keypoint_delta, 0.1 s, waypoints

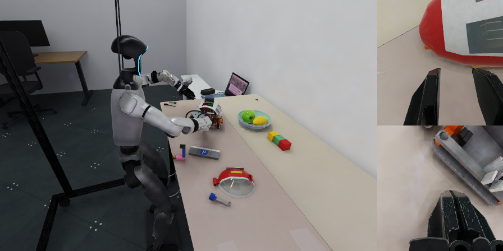R 80 564 871, 1 70 71, 86 -36 35, 0. L 30 470 1095, 79 60 -16, -29 12 -95, 30. Camera 587, 0 53 85, 100 0 0

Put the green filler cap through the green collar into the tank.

R500500500500501500500501500 L494498520489518515486517507
